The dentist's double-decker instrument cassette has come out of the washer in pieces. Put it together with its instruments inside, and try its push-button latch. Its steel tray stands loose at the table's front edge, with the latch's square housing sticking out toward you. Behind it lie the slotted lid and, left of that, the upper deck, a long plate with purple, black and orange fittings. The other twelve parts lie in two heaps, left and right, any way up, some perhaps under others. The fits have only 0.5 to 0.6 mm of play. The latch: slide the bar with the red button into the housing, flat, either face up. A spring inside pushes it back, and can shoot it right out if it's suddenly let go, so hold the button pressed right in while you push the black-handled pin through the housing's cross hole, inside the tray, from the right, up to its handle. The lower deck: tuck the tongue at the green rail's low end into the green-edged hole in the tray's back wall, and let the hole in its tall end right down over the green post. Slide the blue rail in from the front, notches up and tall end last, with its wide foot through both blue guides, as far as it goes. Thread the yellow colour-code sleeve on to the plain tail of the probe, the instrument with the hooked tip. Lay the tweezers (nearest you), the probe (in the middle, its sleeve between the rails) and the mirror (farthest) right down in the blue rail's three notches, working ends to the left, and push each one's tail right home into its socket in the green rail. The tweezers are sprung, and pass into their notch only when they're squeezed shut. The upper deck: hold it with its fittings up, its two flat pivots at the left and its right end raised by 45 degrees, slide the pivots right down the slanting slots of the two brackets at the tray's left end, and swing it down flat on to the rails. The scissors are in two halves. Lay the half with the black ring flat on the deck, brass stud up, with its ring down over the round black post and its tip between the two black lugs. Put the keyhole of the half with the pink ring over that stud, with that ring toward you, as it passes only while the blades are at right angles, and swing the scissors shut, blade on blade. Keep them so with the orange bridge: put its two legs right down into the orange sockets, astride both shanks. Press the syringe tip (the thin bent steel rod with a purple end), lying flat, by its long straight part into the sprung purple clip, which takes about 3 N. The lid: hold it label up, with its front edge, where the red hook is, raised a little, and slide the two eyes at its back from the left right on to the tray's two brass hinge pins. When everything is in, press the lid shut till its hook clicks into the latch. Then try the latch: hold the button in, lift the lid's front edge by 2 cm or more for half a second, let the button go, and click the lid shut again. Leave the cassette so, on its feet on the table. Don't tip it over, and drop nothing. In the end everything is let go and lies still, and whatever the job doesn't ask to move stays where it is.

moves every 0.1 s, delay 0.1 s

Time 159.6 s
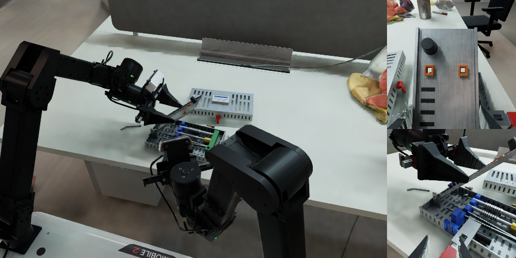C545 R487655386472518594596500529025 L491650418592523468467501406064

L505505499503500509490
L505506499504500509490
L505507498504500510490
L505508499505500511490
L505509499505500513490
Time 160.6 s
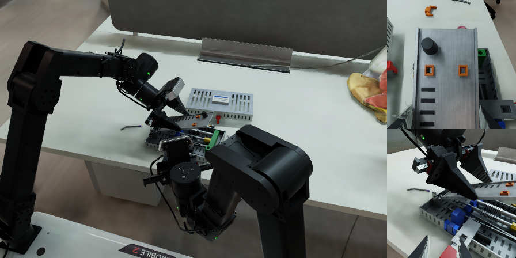C545 R487655386472518594596500529025 L495658416578557473467500406064

L503511500505500514490
L502510500505500513490
L502510500505500513490
L501506501504500508490
L501505501503500507490
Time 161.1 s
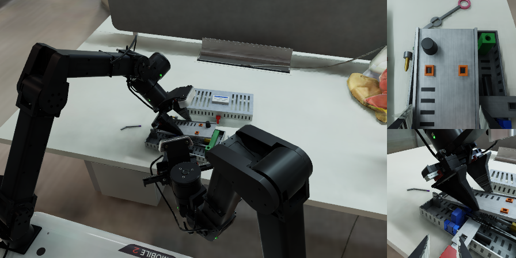C545 R487655386472518594596500529025 L497663416564573478467500406064

L501506501503500508490
L501505501503500507490
L500504501503500506490
L500504501503500506490
L500504501503500506490
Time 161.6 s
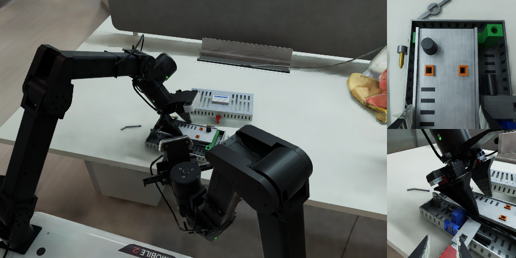C545 R487655386472518594596500529025 L497665416556580480467500406064

L500504501503500506490
L500502501502500504490
hold
hold
hold
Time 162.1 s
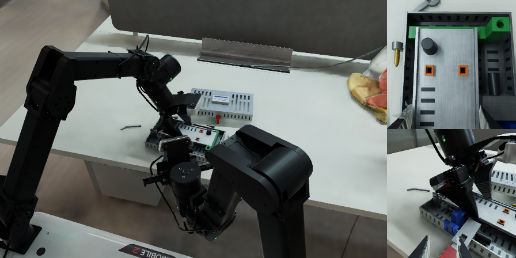C545 R487655386472518594596500529025 L497667416551584482467501406064

hold
hold
hold
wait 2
L500499501500500500514
L500499501500500500507
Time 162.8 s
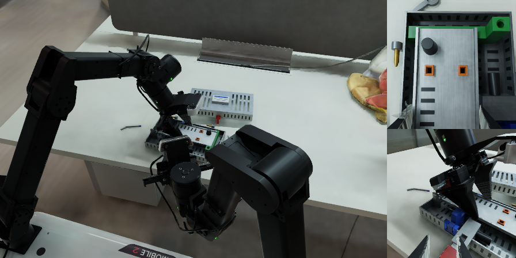C545 R487655386472518594596500529025 L497667416551584482467500406064

L500499501500500500505
L502500501
L503499501
L503499501
L503500501
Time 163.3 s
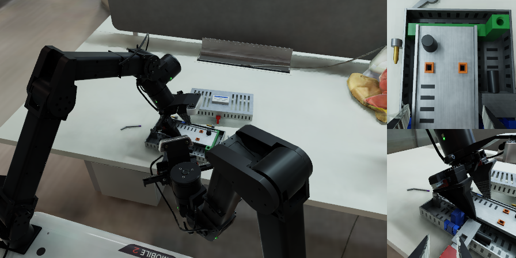C545 R487655386472518594596500529025 L496667416550585482467500406070

L497491502
L491482503500501498500
L482475505494489503494
L477470507489477507494
L477478506484465511492
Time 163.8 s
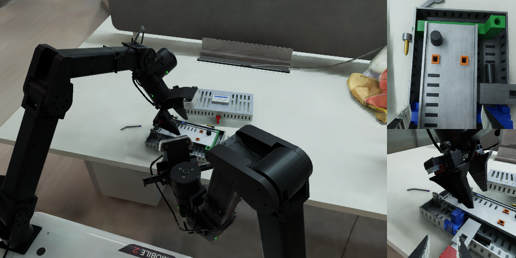C545 R487655386472518594596500529025 L493661418550585483474496404067

L479488505480457514495
L481496504479453515487
L481498505479451515489
L481500505481450514489
L481500506482449514494
